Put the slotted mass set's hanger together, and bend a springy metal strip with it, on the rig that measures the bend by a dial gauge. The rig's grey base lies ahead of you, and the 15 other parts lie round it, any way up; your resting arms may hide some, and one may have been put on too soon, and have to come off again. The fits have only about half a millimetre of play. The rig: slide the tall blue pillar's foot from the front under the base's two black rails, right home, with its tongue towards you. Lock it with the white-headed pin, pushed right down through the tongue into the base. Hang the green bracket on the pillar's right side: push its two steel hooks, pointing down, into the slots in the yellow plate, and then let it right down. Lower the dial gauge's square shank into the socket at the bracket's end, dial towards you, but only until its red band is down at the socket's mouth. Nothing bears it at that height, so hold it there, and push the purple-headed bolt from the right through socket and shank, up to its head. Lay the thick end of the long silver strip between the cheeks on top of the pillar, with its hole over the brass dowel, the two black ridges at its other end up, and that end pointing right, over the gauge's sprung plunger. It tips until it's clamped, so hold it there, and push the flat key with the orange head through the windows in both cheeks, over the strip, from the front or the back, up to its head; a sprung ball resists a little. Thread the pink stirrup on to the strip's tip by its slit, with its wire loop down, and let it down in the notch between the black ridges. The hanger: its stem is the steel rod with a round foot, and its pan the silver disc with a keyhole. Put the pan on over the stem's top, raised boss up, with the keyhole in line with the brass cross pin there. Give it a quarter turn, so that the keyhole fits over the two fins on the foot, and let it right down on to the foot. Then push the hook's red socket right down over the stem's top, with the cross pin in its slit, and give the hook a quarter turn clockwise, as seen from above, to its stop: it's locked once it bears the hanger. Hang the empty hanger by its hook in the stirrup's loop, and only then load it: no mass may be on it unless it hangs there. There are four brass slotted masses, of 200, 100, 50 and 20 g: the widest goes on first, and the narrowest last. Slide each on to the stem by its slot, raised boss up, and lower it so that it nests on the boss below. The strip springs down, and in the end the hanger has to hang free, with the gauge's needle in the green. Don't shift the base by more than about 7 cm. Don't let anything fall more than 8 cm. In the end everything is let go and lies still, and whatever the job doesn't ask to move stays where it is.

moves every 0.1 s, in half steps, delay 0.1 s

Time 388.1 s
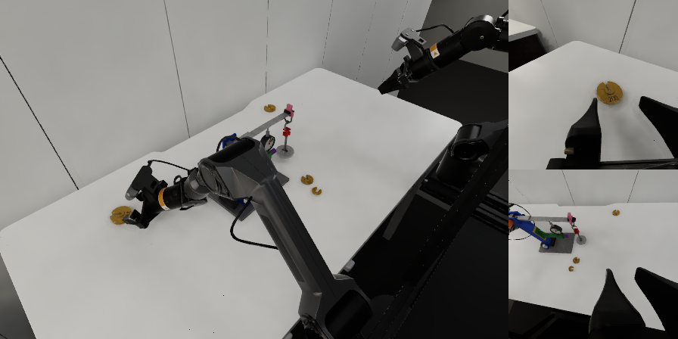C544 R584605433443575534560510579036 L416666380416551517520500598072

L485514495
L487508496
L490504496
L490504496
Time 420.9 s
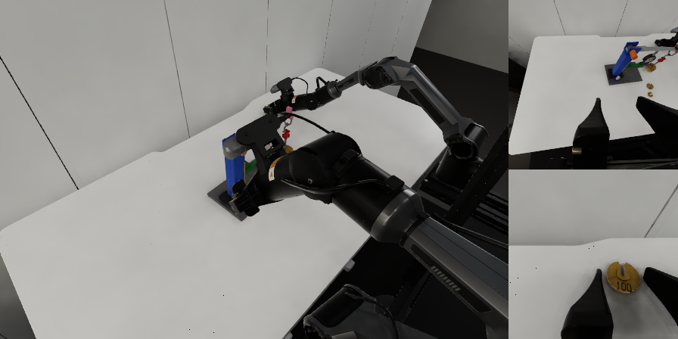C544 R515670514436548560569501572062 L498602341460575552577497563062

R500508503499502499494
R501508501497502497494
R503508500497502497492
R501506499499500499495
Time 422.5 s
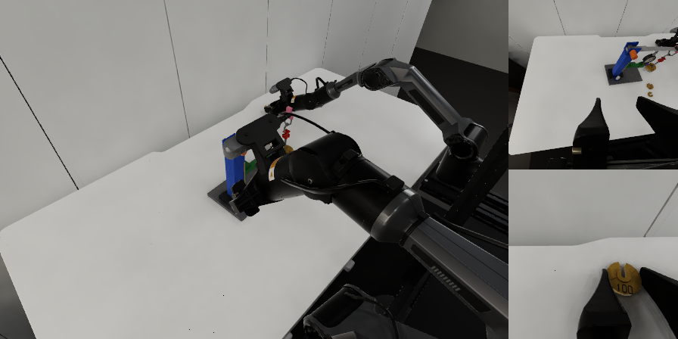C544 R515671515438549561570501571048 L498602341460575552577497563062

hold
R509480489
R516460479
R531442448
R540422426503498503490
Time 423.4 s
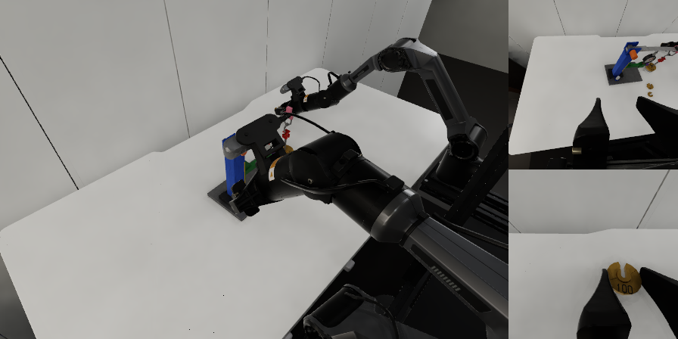C544 R525663496439554558569500573048 L498602341460575552577497563062

R516462451507498510490
R522462445507498510490
R530464433507498510490
R516466451507498510490
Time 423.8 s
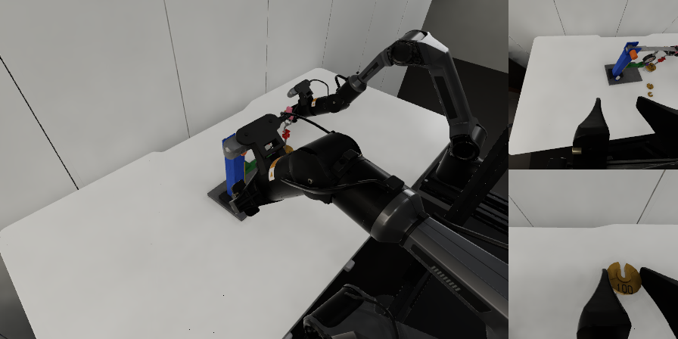C544 R530661486437554557567500574048 L498602341460575552577497563062

R516470451507496510490
R522474445505494509490
R530478433505492509490
R517478448507494507490
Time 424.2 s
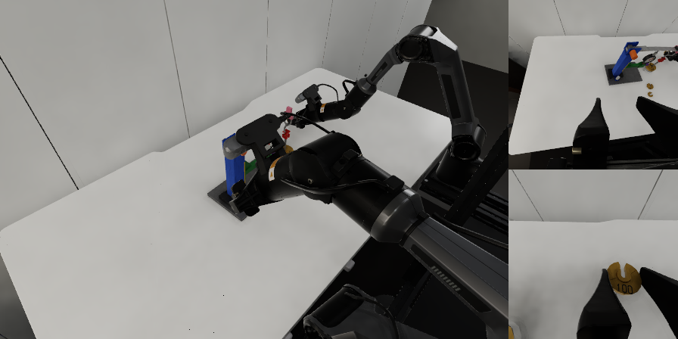C544 R535661476436554555565500576048 L498602341460575552577497563062

R515480447507492510490
R520480440507490510490
R528484428507490510490
R517482448505492509490
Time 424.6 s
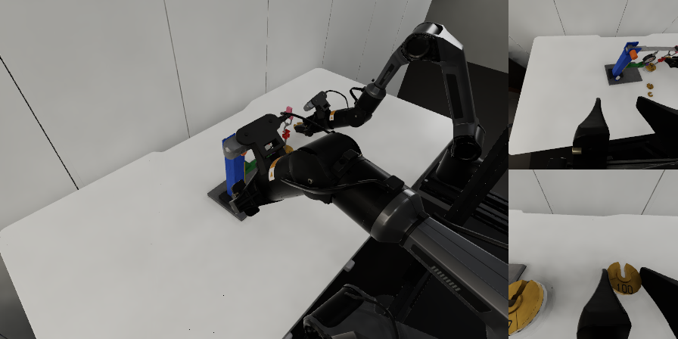C544 R540662466434553553562499578048 L498602341460575552577497563062

R515482447504492510490
R520482440505490511490
R525486426505488511490
R514484445504490510490
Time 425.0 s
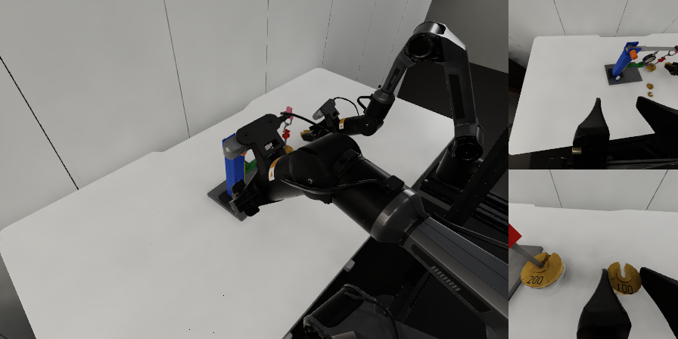C544 R545663456431553550558499581048 L498602341460575552577497563062

R503478442504492510490
R496476432504490510490
R496476415504490510490
R477470425504494510490
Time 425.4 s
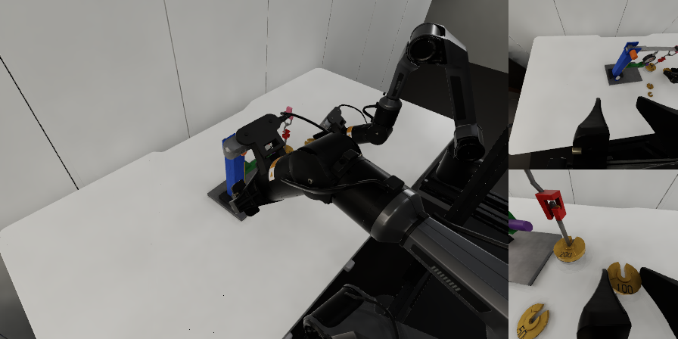C544 R546663444428552545552499585048 L498602341460575552577497563062

R457464436504496510490
R447462448503498509490
R455466465503498509490
R460470472501498507490
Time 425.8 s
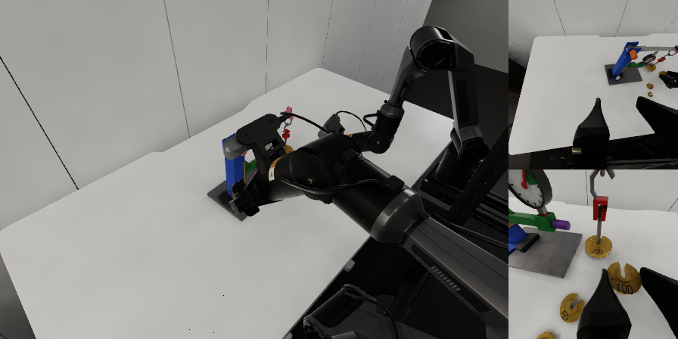C544 R540660434426551543550499587048 L498602341460575552577497563062

R461472477501500507490
R461472479501500507490
R466474482503500509490
R476476490503500509490
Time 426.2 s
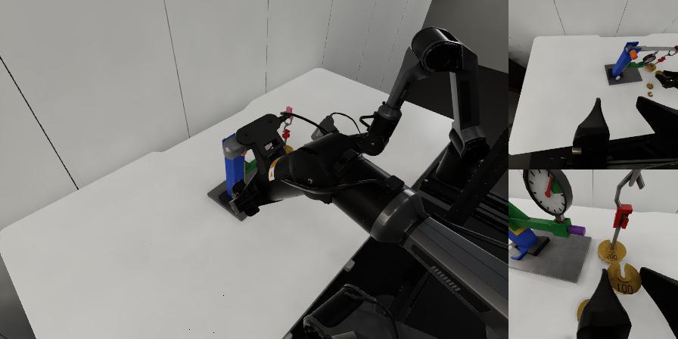C544 R535659430426551543549499587048 L498602341460575552577497563062

R477482500503500509490
R477488505503500506490
R477490508503500506490
R481496507
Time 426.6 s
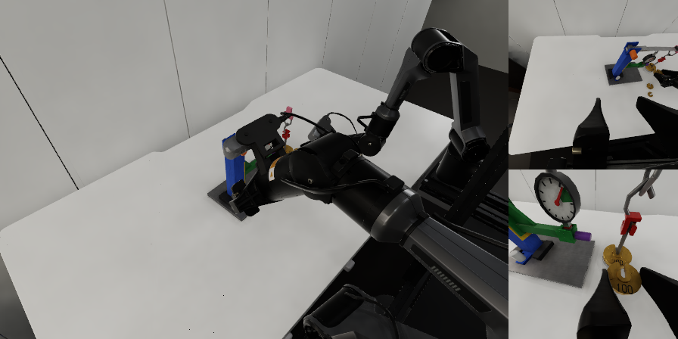C544 R532658429425550543549500587048 L498602341460575552577497563062

R484498510
R484500512
R486496511
R490492507
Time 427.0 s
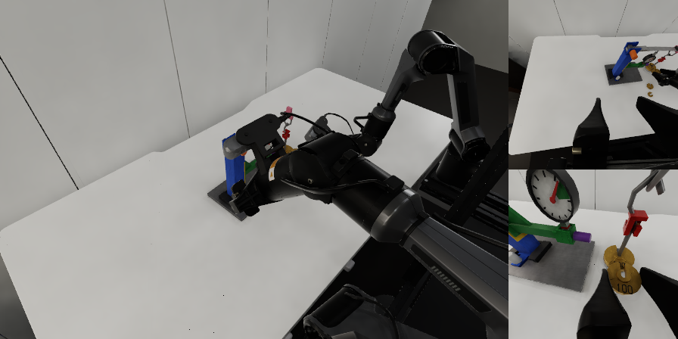C544 R531659431425550543550500587048 L498602341460575552577497563062

R491490503
R491490503
R491490503
R491490503
R493490501
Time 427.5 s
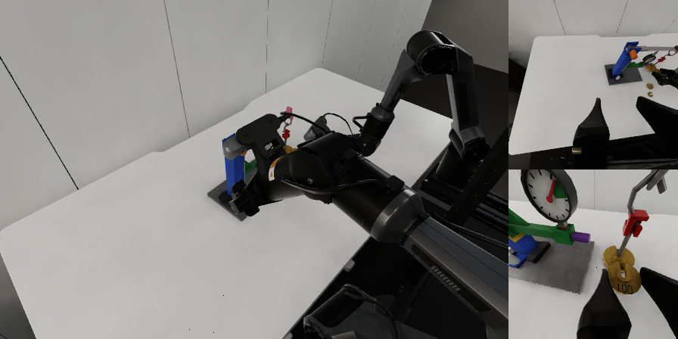C544 R530659431425550543550500587048 L498602341460575552577497563062

R493492501
R496494501
R499494501
R499496501
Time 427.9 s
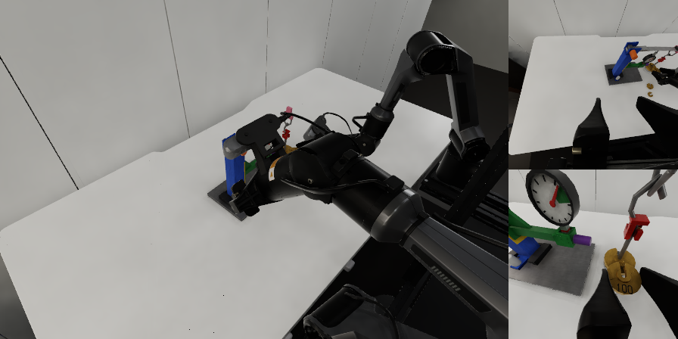C544 R530658431424549543549500587048 L498602341460575552577497563062

hold
hold
R494500506
R488500511
R483500514
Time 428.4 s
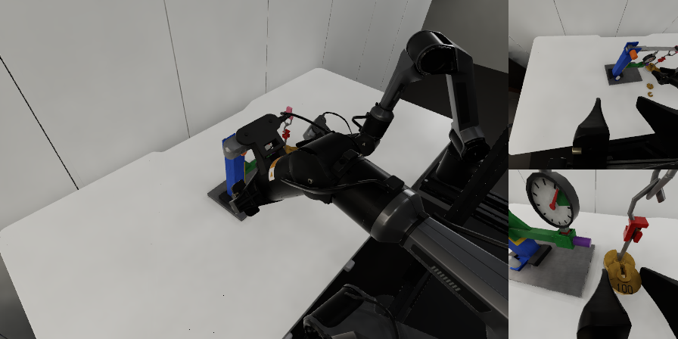C544 R529658432424547544550500587048 L498602341460575552577497563062

R483504514
R483508514
R483510514497498494490
R483510514497498494490
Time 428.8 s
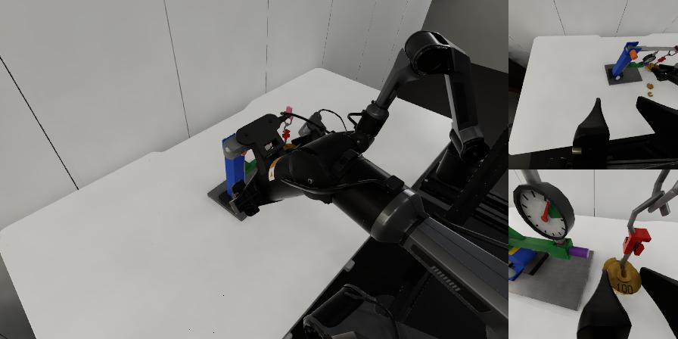C544 R525657435423547544550500587048 L498602341460575552577497563062

R483510514
R490508507
R494510503
R496510501
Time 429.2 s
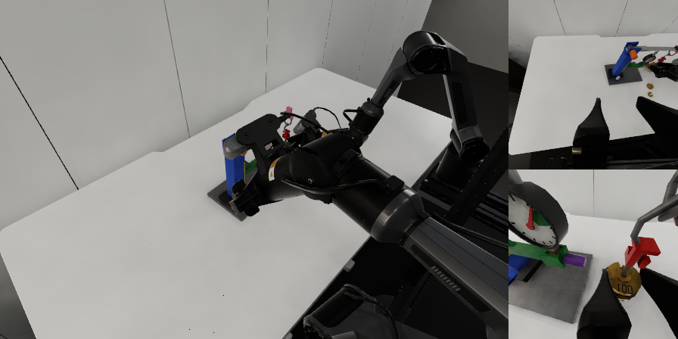C544 R523657437424547544550500587048 L498602341460575552577497563062

R494510503
R496508504
R497510503
R500512500
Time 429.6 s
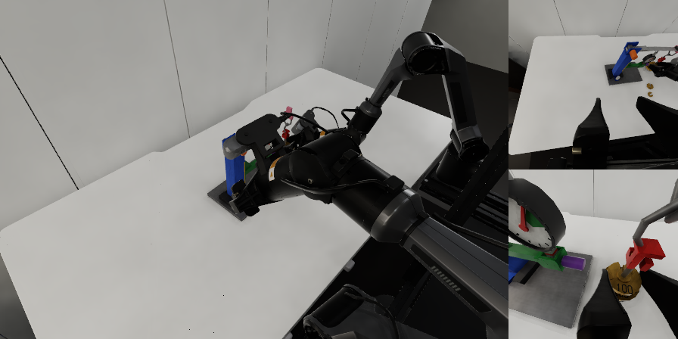C544 R522658438424548544550500587048 L498602341460575552577497563062

R500514497
R501514496
R503514494
R503514492
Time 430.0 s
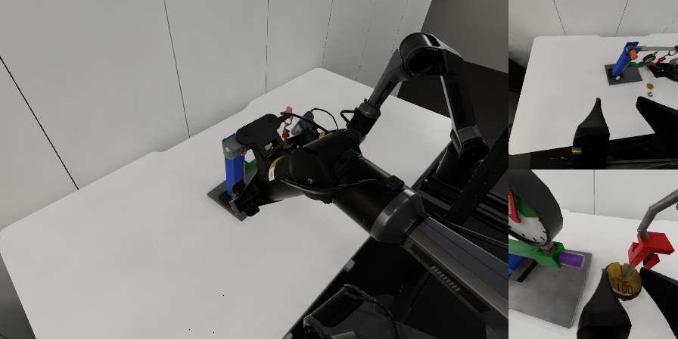C544 R522660438424549543549499587048 L498602341460575552577497563062

R502510493
R503508494
R502506493
R502506493
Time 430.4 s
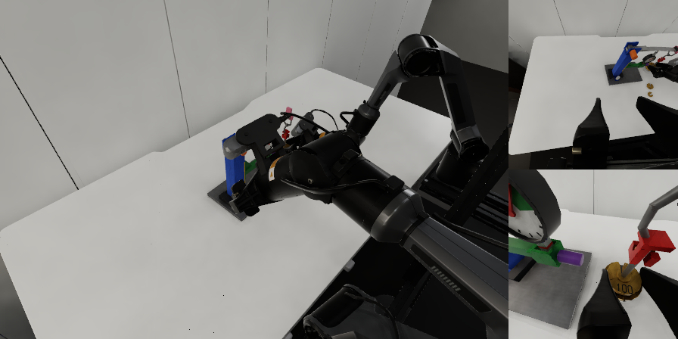C544 R522660438424548544549499587048 L498602341460575552577497563062

R502506493
R503506494
R501506496
R503506497
R503504497
R501504499
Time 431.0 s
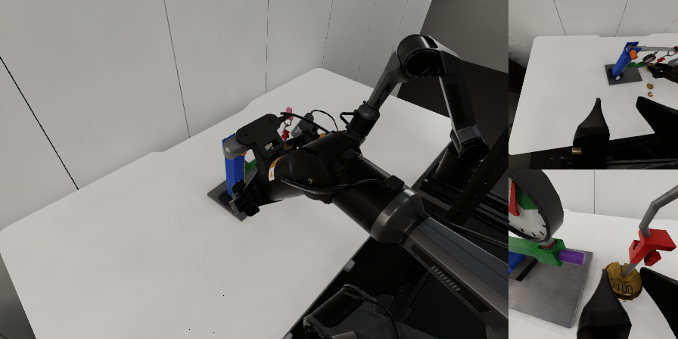C544 R522661438424548543549499587048 L498602341460575552577497563062

R503504500
R503504500
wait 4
R501500499500500500505
hold
R501500499500500500508
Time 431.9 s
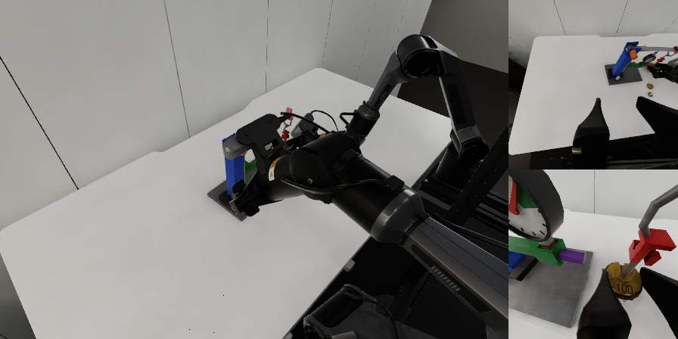C544 R522661437424549543549500587048 L498602341460575552577497563062

hold
R501500501500500500514
hold
R501500501500500500496
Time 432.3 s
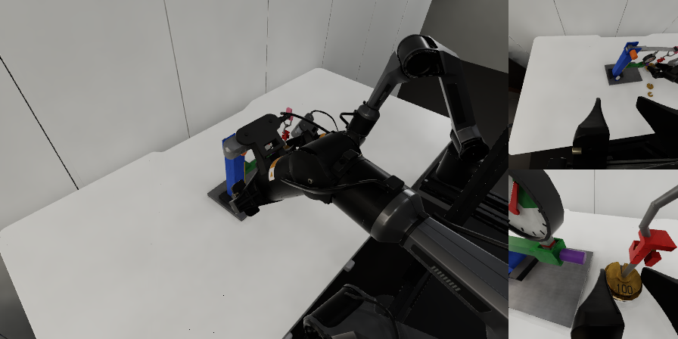C544 R522661437424549543549500587060 L498602341460575552577497563062

R501498501500500500491
hold
hold
R503492500
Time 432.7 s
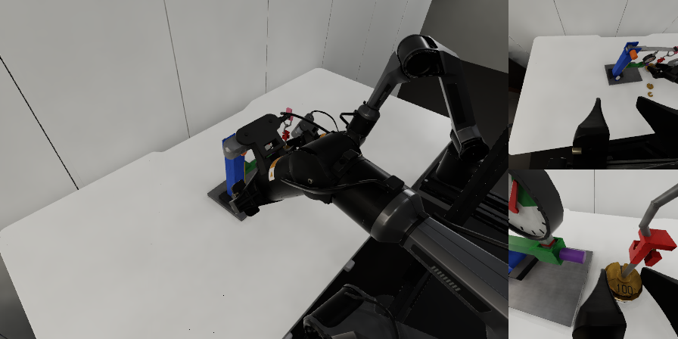C544 R522661437424549543549500587051 L498602341460575552577497563062

R503488500
R510484496
R514480492
R519480488
R516480488
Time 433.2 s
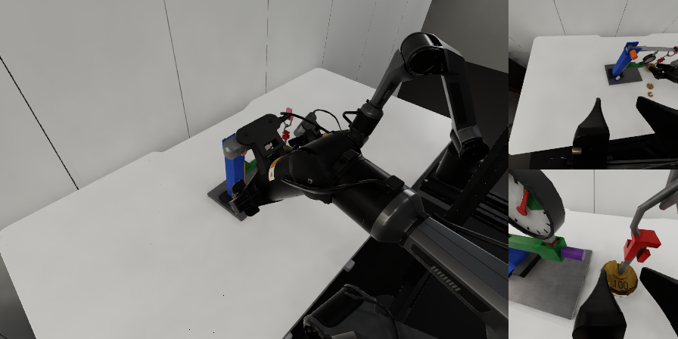C544 R525659436424549543549499587051 L498602341460575552577497563062

R513480490
R507484496
R507484496
R509484495
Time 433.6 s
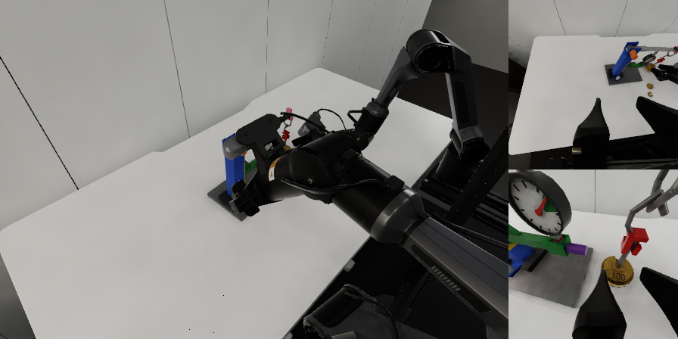C544 R527658435424550542549500587051 L498602341460575552577497563062

R510482493
R509482495
R506484497
R500486500
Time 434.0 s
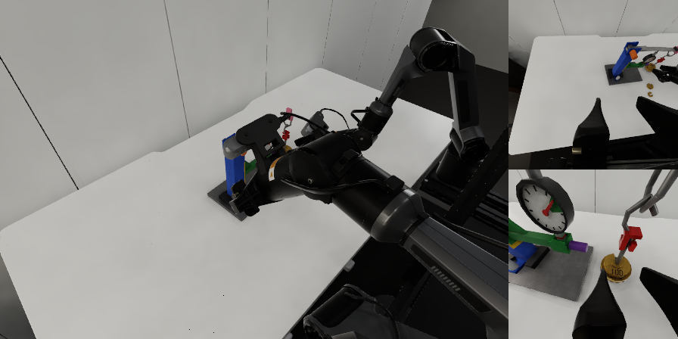C544 R529657434424550542548500587051 L498602341460575552577497563062

R499488501
R499488501
R499490501
R499490501
R499492501
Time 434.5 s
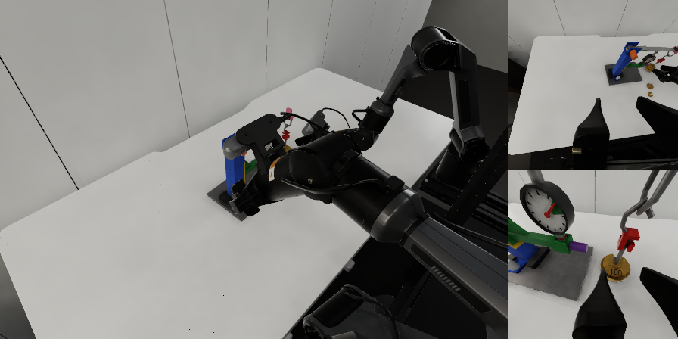C544 R529656434424549543549500587051 L498602341460575552577497563062

R499494501
hold
hold
hold
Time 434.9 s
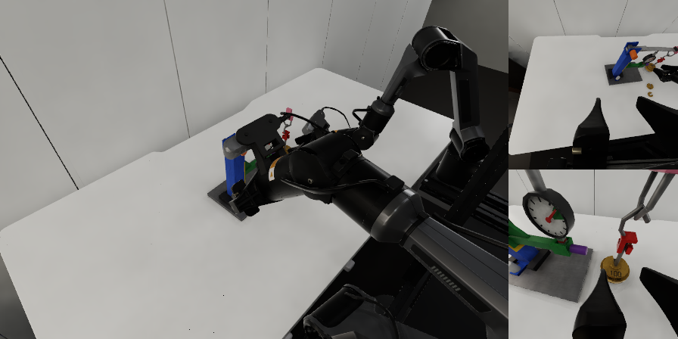C544 R529656434424549543549500587051 L498602341460575552577497563062

hold
R510506482500510500500
R519512465499518499500
R528518451499526499500
R535526447497530497500
R539530446497532497500
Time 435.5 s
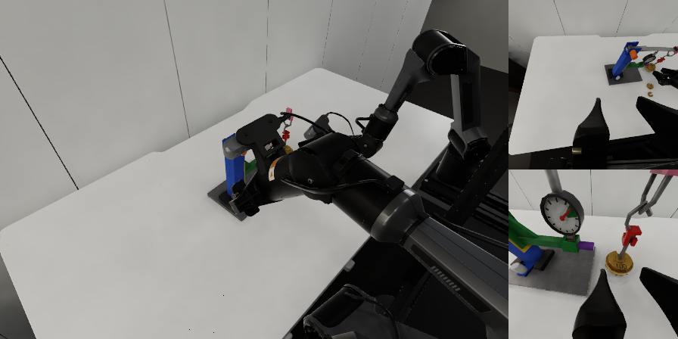C544 R531656426428548551559502581051 L498602341460575552577497563062

R541530447497534497500
R541528447500536497500
R538526447499536499500
R526518464499524499500
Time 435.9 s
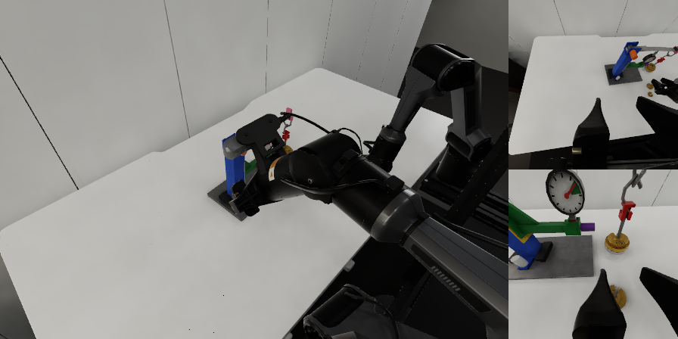C544 R538660416440549563573502568051 L498602341460575552577497563062

R525518468499522499500
R520518469501520499500
R519518465501520499500
R516516471500516497500
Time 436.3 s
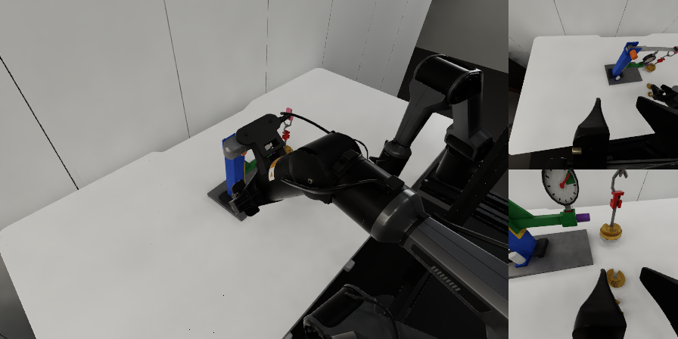C544 R542661410448549570581502559051 L498602341460575552577497563062

R510520482499512499500
R504524490500510500500
R502526493500508500500
R500522494500506500500
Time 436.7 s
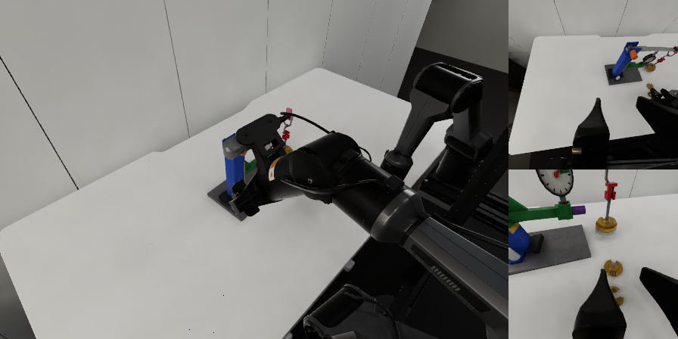C544 R544664408452549573584501555051 L498602341460575552577497563062

R496520499
R493520504
R490522507
R491518505
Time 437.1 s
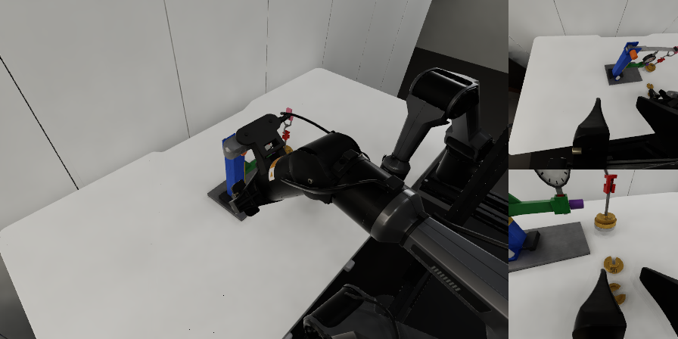C544 R544666408454549574585500553051 L498602341460575552577497563062

R491512503
R492508500
R492508500
R492508500
R492508500
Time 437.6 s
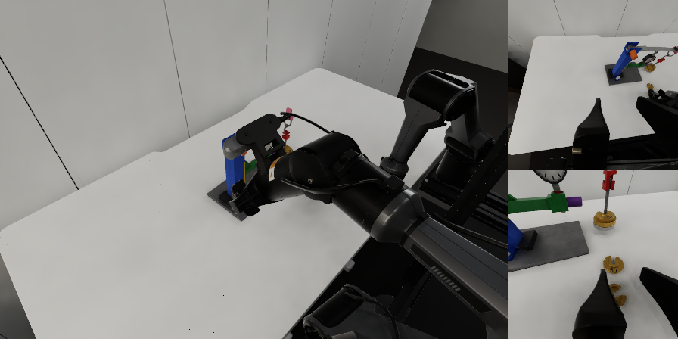C544 R544667409454549574585500553051 L498602341460575552577497563062

R494506500
R497504500
hold
hold
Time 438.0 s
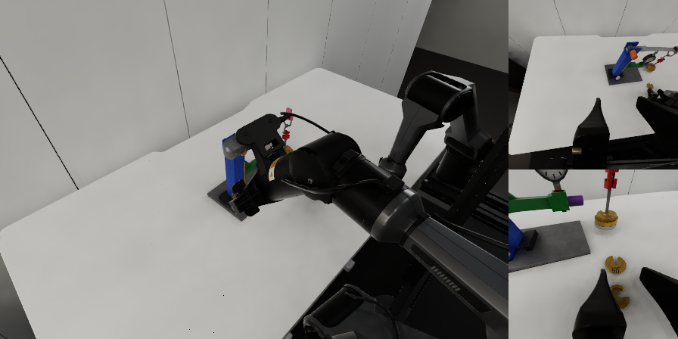C544 R543668409453549574585501553051 L498602341460575552577497563062

hold
R491508511
R485514520
R484516524
R487514518
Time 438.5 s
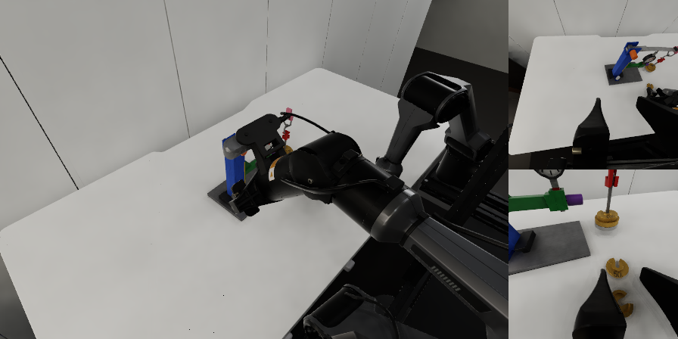C544 R542669411454549574585501553051 L498602341460575552577497563062

R488512514
R490510513
R491510511
R494508508
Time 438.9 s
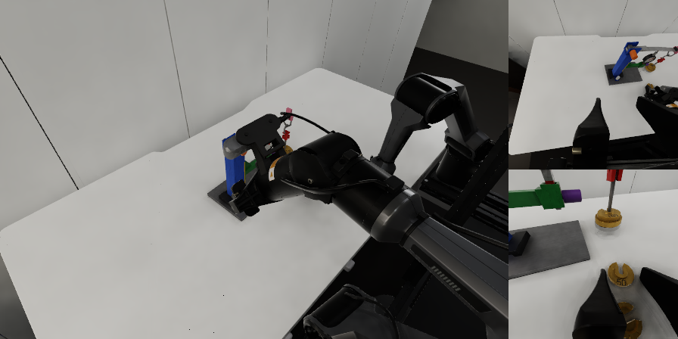C544 R540671414453549574585501553051 L498602341460575552577497563062

R494506506
R496506504
R497504503
hold
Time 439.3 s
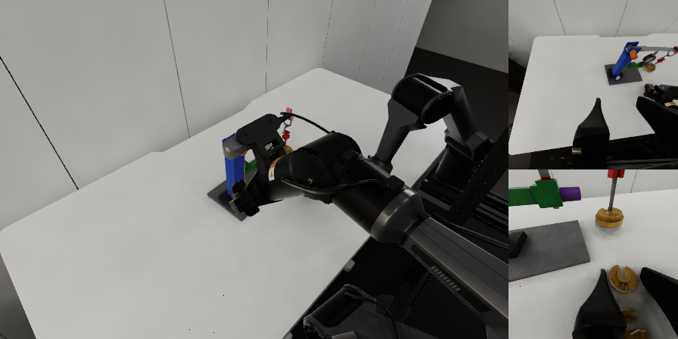C544 R539672415453549574585501553051 L498602341460575552577497563062

R500502500499500499492
R499502499497500500492
R499502499499500499492
R500502500500500500495
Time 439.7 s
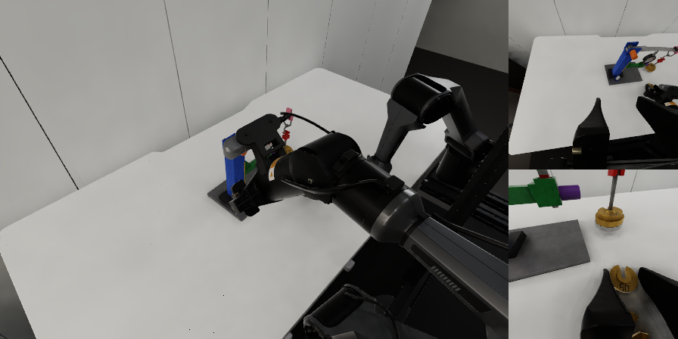C544 R539672415453550573585501553042 L498602341460575552577497563062

R500500500500500500493
R500500500500500500495
R500500500500500500493
R501500499500500500493
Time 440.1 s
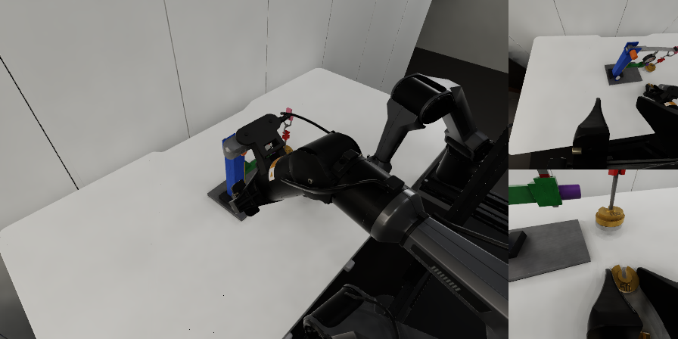C544 R539672415453550573585501553038 L498602341460575552577497563062

R500500500500500500463
R500500500500500500463
R500500500500500500463
hold
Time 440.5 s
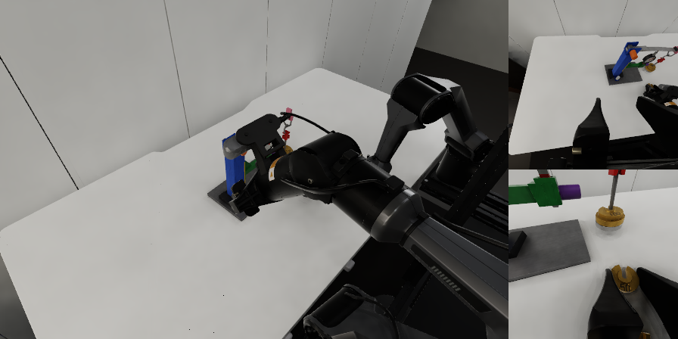C544 R539672415453550573585501553038 L498602341460575552577497563062

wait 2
R501476499
R501452499
R503410500
R507380504501500499490
R505396517503484500490
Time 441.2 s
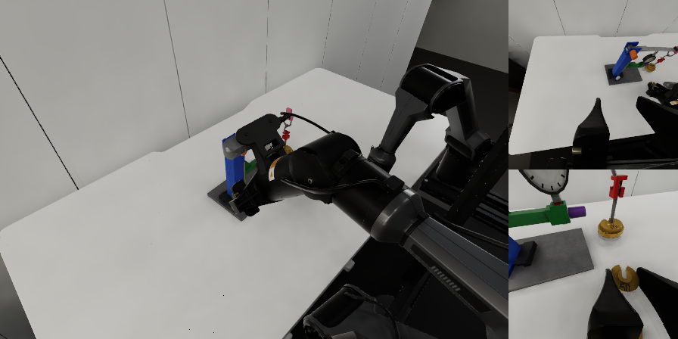C544 R538660415453550573585503553038 L498602341460575552577497563062

R501422530504470499490
R497462534504460499490
R492484532504454499490
R491496525503454500490
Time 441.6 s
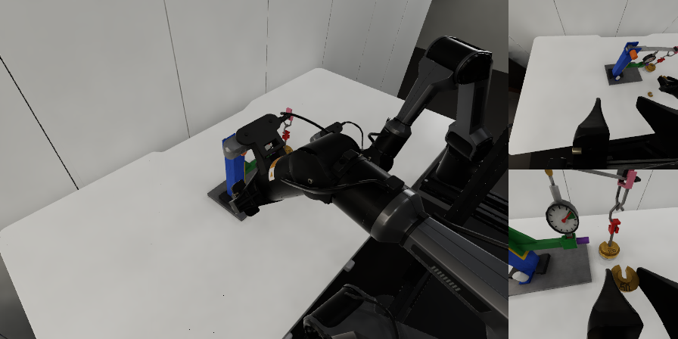C544 R537652420440549564573500568038 L498602341460575552577497563062

R491500520500456500490
R490498518500460503490
R491498517500460503490
R494498517500462503490
